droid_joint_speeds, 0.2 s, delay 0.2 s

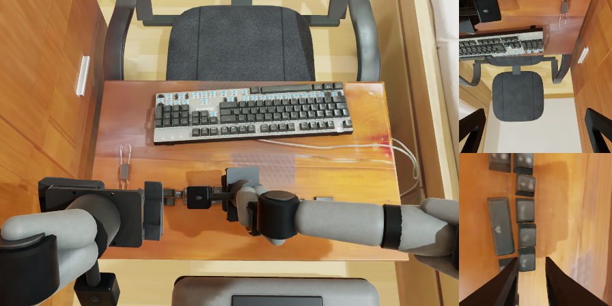R joints -39 16 -82 -101 5 57 -10, 365 108 27, 33 32 -89, 93 4 36, 24. L joints 46 78 109 -142 22 -68 -92, 277 247 350, 57 1 -82, 2 100 2, 89. Camera 148 95 852, 34 2 -94, 2 -100 -1

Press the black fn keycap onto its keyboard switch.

[0.03, -0.02, -0.01, 0.05, -0.02, -0.03, 0.02, 0.74, 0.00, 0.00, 0.00, 0.00, 0.00, 0.00, 0.00, 0.01]
